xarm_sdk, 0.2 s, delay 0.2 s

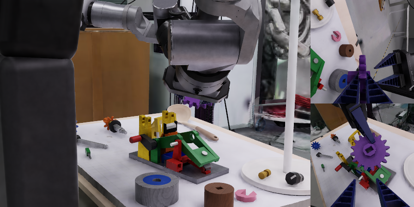R 241 -144 203, 42 81 -41, 82 -53 -21, 36. L 312 -74 209, -11 -87 -49, -23 -46 86, 11. Camera -261 -909 385, 47 86 -21, 88 -48 0
right.set_servo_cartesian([240.6, -143.8, 203.0, -152.5, -62.7, 32.3])
right.set_gripper_position(294)
left.set_servo_cartesian([311.6, -74.1, 209.3, 119.6, -8.9, -12.0])
left.set_gripper_position(90)

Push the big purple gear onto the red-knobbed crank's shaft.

right.set_servo_cartesian([232.4, -123.0, 194.4, -146.7, -58.4, 24.7])
right.set_gripper_position(282)
left.set_servo_cartesian([323.3, -56.7, 210.0, 123.6, -13.4, -14.7])
left.set_gripper_position(0)
